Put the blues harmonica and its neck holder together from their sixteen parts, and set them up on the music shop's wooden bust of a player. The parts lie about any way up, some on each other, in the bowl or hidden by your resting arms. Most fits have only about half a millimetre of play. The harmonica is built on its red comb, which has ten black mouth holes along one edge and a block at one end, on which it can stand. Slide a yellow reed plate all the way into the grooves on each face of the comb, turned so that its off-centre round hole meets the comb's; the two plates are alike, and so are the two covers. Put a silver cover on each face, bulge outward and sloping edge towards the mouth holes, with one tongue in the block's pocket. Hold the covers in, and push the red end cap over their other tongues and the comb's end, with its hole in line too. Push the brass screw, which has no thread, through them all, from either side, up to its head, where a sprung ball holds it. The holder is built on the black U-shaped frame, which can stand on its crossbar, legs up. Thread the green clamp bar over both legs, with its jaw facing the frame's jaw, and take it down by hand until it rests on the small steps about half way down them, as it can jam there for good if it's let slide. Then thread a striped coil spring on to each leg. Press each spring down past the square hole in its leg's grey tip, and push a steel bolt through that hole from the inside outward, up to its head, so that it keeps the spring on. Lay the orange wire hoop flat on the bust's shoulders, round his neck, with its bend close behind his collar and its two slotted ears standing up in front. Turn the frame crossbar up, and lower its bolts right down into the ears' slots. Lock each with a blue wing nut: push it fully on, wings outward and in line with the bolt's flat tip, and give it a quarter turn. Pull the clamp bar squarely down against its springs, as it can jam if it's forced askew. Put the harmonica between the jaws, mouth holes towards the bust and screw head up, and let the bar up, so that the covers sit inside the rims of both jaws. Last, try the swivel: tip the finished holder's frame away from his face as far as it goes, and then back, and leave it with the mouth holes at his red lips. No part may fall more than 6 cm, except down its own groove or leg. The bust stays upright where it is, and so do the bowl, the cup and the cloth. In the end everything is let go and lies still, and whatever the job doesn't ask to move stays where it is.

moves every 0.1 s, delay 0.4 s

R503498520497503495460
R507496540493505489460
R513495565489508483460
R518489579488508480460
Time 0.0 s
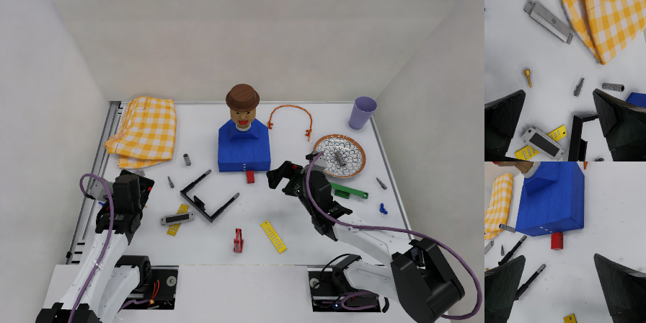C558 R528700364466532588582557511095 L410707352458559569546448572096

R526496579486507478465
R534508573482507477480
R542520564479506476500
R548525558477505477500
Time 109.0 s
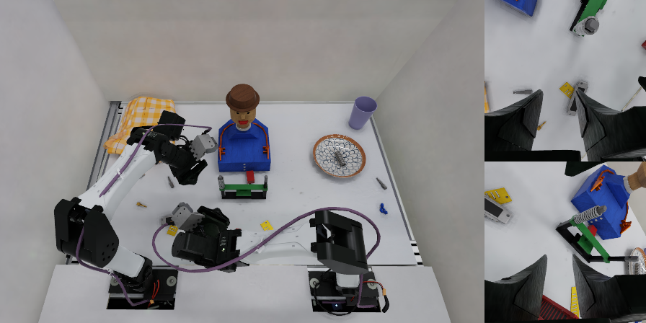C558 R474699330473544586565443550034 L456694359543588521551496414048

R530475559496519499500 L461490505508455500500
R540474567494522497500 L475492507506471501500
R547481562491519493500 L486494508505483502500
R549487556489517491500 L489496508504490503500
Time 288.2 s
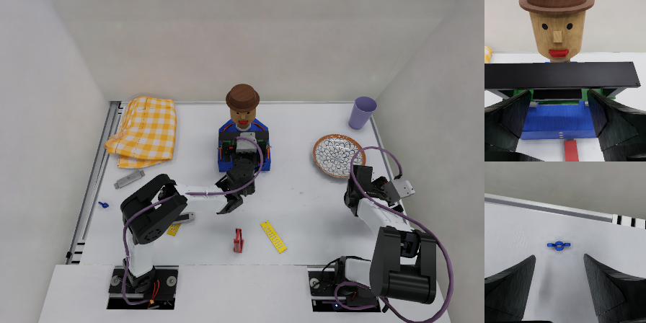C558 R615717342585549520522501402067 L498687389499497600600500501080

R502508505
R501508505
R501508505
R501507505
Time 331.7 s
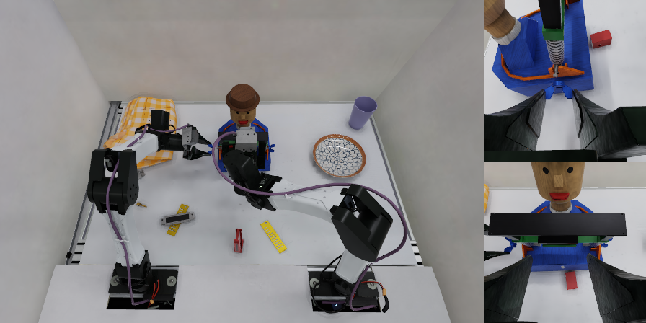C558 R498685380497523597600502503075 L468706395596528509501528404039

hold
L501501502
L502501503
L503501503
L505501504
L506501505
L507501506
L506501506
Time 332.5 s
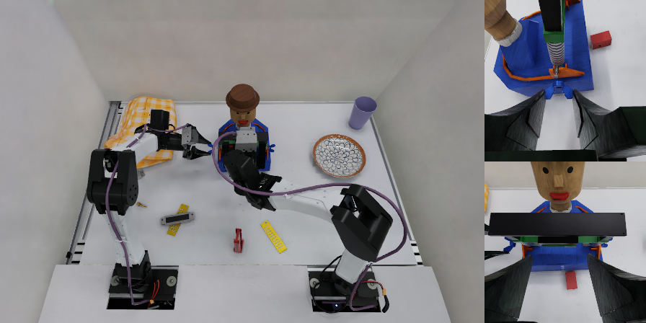C558 R498685380497523597600502503075 L468706394596528509501528404039

L504502506
L502502506
L502503506
L502503506
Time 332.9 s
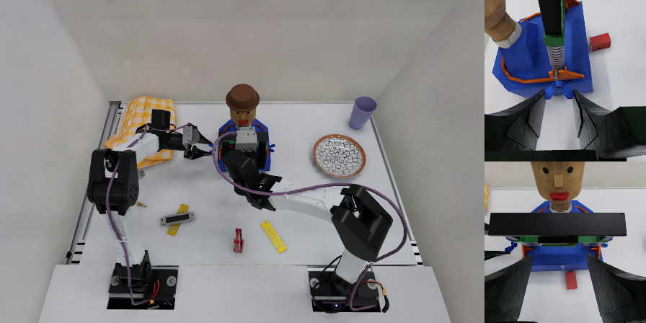C558 R498685380497523597600502503075 L469706394596527509501527404039

L502503506
L502503505
L501503504
L500504503
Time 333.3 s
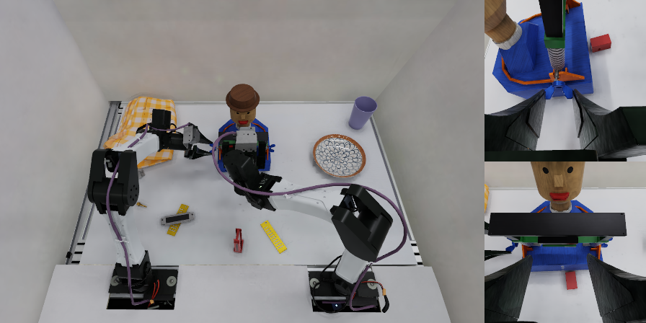C558 R498685380497523597600502503075 L470705394596527509501527404039

L499504502
L499504501
L499504500
L499505500
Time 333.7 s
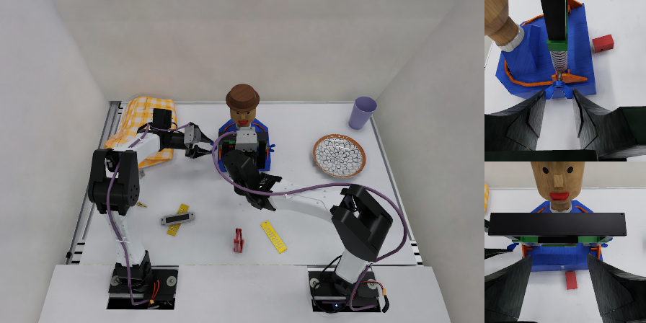C558 R498685380497523597600502503075 L470705395596527509501529404039

L499505499
L500505499
L500504499
L500502499
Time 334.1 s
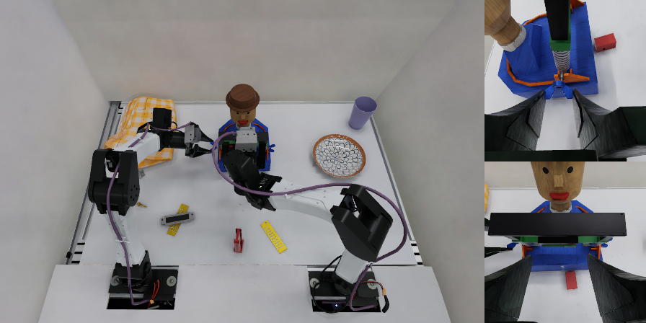C558 R498685380497523597600502503075 L470705396596528510501530405039

hold
hold
hold
R499501503500502499500
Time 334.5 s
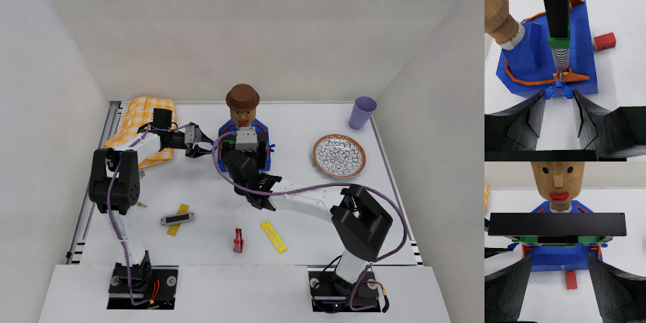C558 R498685380497523597600502503075 L470706396595528510501529404039

R498501506499504499500
R498502513499504499500
R496503519500503499500
R495506523
R496508525
R493504519
R490498514
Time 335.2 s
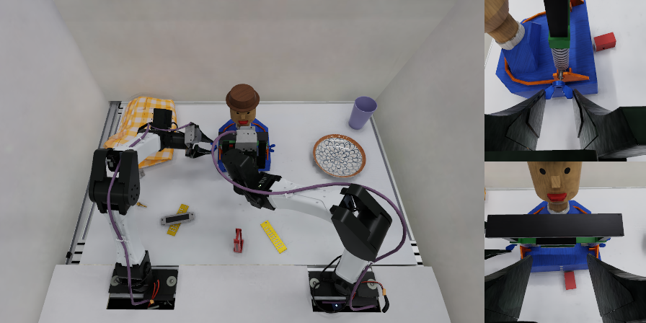C558 R498685381499523597600501501075 L470706396595528510501529404039

R487495508501497502500
R487495507501497502500
R487496507501497502500
R488498506501497501500
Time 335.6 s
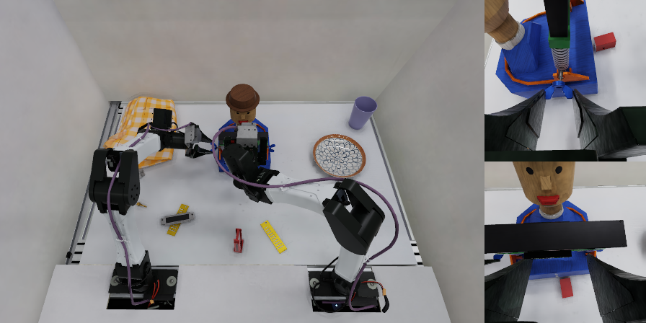C558 R501688385504525597600499496075 L470706396595528510501529404039

R490500505501497501500
R493500503
R496499502
R498498501
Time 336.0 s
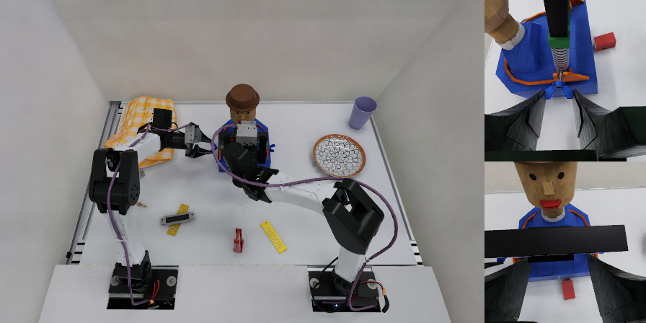C558 R499686386503524597600500497075 L470706396595528510501529404039

R500498501
hold
hold
hold
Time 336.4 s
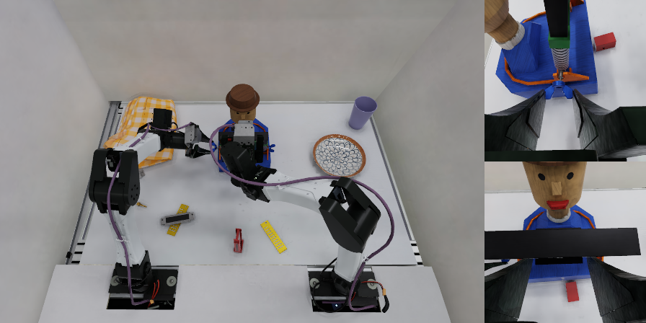C558 R497687387501524597600501499075 L470706396595528510501529404039

R501500500499500500460
R501500500499500500460
R501500500499500500460
R500500499500500500460
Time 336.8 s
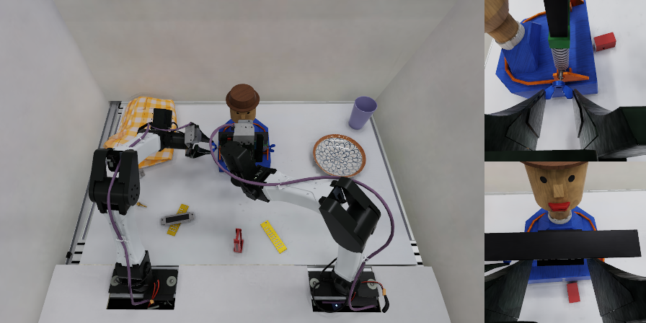C558 R497686387500523597600501500075 L470706396595528510501529404039

R500500499500500500460
R500500499500500500460
R500500499
hold
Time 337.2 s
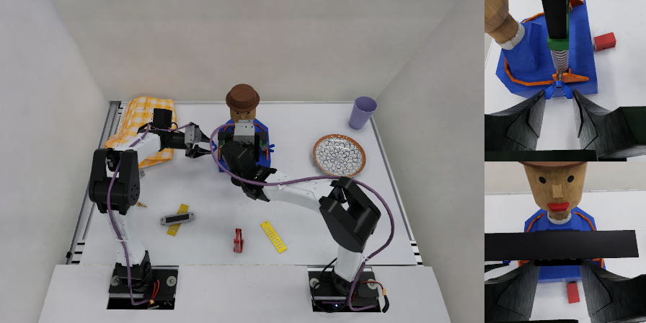C558 R497686387500523597600501499052 L470706396595528510501529404039

hold
hold
L500501499
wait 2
L501502499
L501502499
L502501499
L503500500
L503499501
L504499502
L505498502
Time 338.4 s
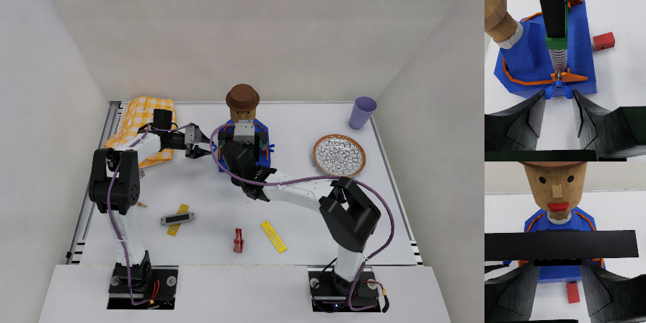C558 R497686387500523597600501499052 L470706395595528509501528404039

L504499501
L503499501
L502499501
L500500500500500500490
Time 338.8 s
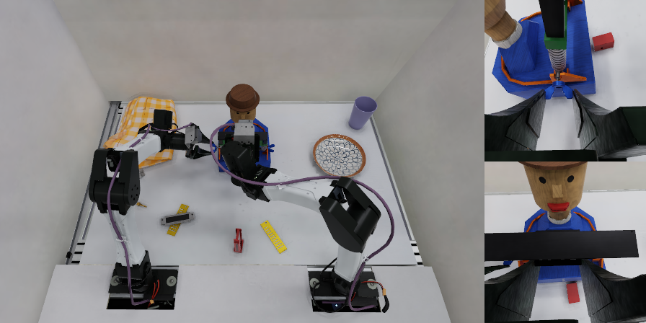C558 R497686387500523597600501499052 L470707395596528509501527404039

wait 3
L498500501
L497500502
L497499502
L497499502
L499499502
L500499502
L500499502
L501499502
L501499502
L502499502
L502499502
L503499502
L503499502
L503499502
L503499502
L503499502
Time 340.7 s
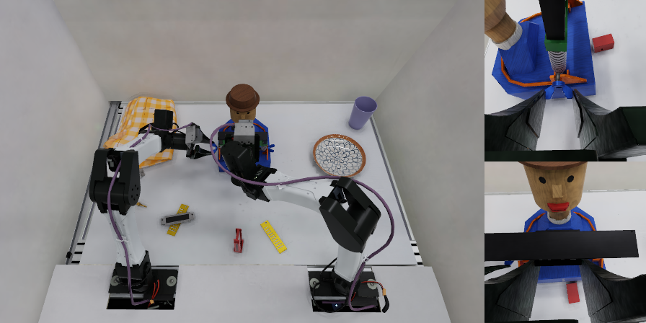C558 R497686387500523597600501499052 L471706395596528509501527404039

L503499502
L503499502
L502499502
L502499502
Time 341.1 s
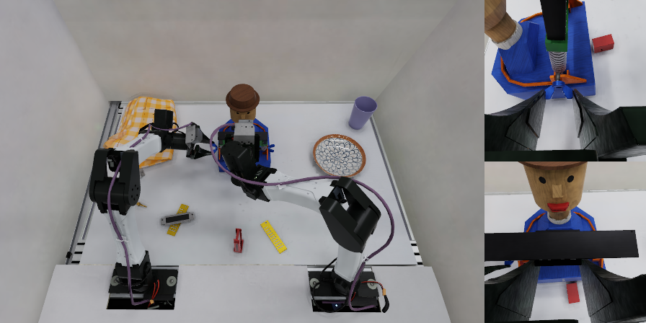C558 R497686387500523597600501499052 L471706395596528509502526403039

L501499501
L501499501
hold
hold
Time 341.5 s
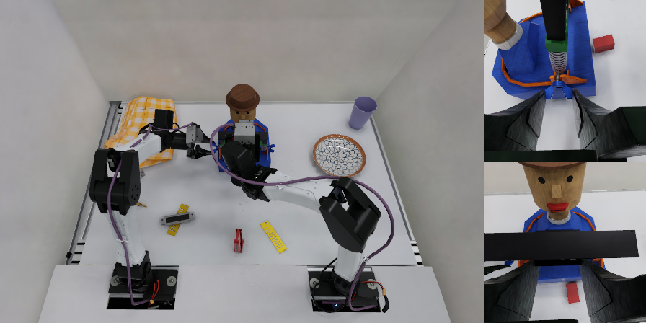C558 R498686388501523597600501499052 L471706395596528509502526404039

L498500502
L495500502
L494499502
L493499502
L495499501
L496499500
L496499500
L496500500
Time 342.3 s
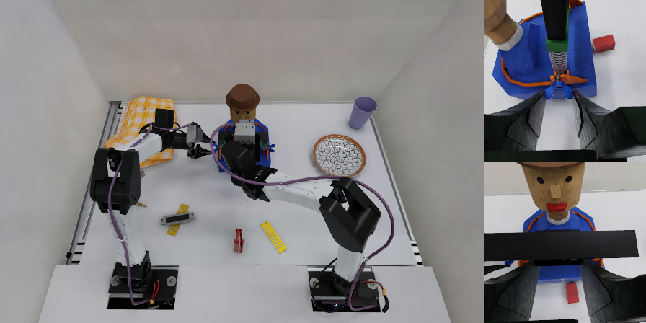C558 R498686388501523597600501499052 L471706396596528509501527404039

L496500500
L496499500
L496499500
L496500500
L496499500
L496500500
L496499500
L497500500
L498500499
hold
